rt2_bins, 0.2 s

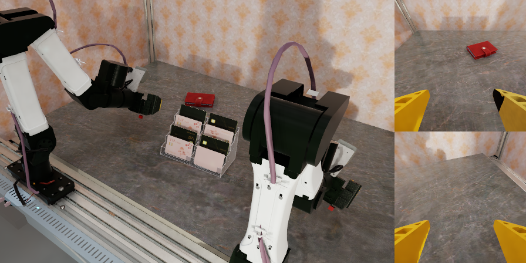R 377 -317 67, 89 -9 -45, -16 -98 -11, 93. L 380 280 83, 89 7 -44, 7 -100 -1, 93. Camera -310 -408 617, 68 47 -57, 58 -82 0

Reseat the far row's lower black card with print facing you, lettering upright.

0 128 130 135 120 132 138 110 128 128 128 128 128 128 0
